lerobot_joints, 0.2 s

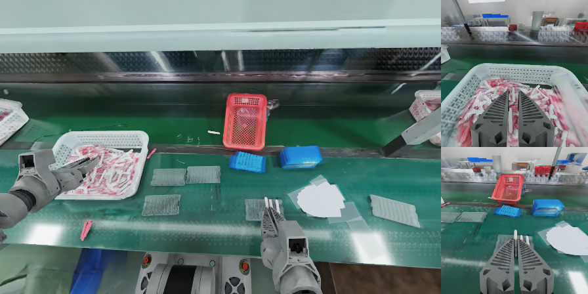R joints -101 -11 13 -148 11 -69 8, 450 -283 51, 75 5 -66, 8 -100 1, 6. L joints 73 21 -8 -123 -46 69 31, 598 337 74, 75 11 -65, 13 -99 -2, 26. Camera 332 -165 611, 53 6 -85, 5 -100 -4
{"right_j1.pos": -100.7, "right_j2.pos": -10.5, "right_j3.pos": 13.5, "right_j4.pos": -147.8, "right_j5.pos": 10.8, "right_j6.pos": -69.4, "right_j7.pos": 8.2, "right_grip.pos": 5, "left_j1.pos": 72.8, "left_j2.pos": 20.8, "left_j3.pos": -7.7, "left_j4.pos": -122.8, "left_j5.pos": -46.0, "left_j6.pos": 69.0, "left_j7.pos": 31.1, "left_grip.pos": 22}

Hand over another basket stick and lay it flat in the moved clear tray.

{"right_j1.pos": -100.9, "right_j2.pos": -9.3, "right_j3.pos": 13.6, "right_j4.pos": -145.0, "right_j5.pos": 10.6, "right_j6.pos": -67.1, "right_j7.pos": 7.9, "right_grip.pos": 0, "left_j1.pos": 72.5, "left_j2.pos": 21.0, "left_j3.pos": -6.5, "left_j4.pos": -118.7, "left_j5.pos": -45.3, "left_j6.pos": 65.0, "left_j7.pos": 29.7, "left_grip.pos": 22}
